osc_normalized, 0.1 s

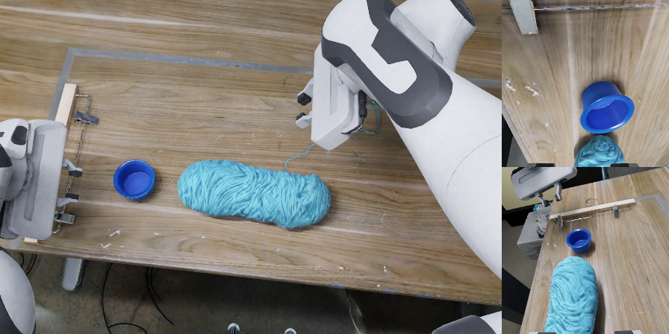R 523 -21 269, -18 61 -77, 97 0 -22, 34. L 398 369 146, 17 -62 -77, 98 0 22, 32. Camera 108 24 1040, 37 4 -93, 10 -100 0

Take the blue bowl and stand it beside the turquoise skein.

[0.000, 0.000, 0.000, 0.000, 0.000, 0.000, 0.13, -0.002, 0.001, -0.002, 0.000, 0.000, 0.000, 0.14]
